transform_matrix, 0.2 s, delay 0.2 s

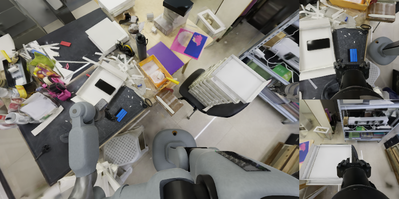R 449 -474 220, 36 -40 -85, -74 -67 0, 24. L 292 574 109, 13 -10 -99, -66 -75 -1, 88. Camera 200 311 872, 25 0 -97, 1 -100 0
right matrix: 0.570 -0.740 0.357 0.449 -0.624 -0.673 -0.397 -0.474 0.534 0.004 -0.845 0.220; gripper: 0.024
left matrix: 0.742 -0.658 0.130 0.292 -0.651 -0.753 -0.100 0.574 0.163 -0.010 -0.987 0.109; gripper: 0.088

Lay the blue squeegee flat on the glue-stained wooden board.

right matrix: 0.570 -0.741 0.355 0.449 -0.625 -0.672 -0.398 -0.474 0.533 0.005 -0.846 0.220; gripper: 0.026
left matrix: 0.777 -0.615 0.135 0.282 -0.605 -0.788 -0.111 0.567 0.175 0.004 -0.985 0.110; gripper: 0.087
